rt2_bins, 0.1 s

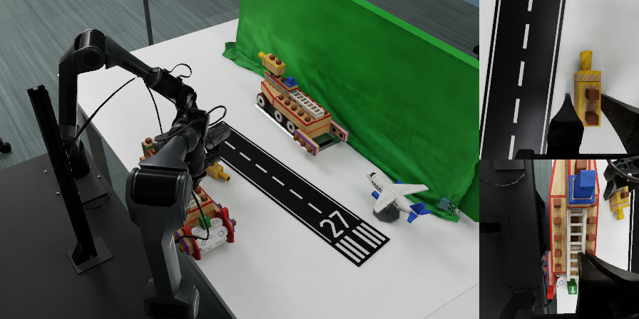R 180 -51 135, -2 17 -99, 100 0 -2, 5. L 310 100 18, 10 -32 -94, -96 -27 0, 52. Camera -192 -832 994, 41 62 -67, 84 -55 0

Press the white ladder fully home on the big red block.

0 128 128 128 128 128 128 255 128 128 128 128 128 128 119
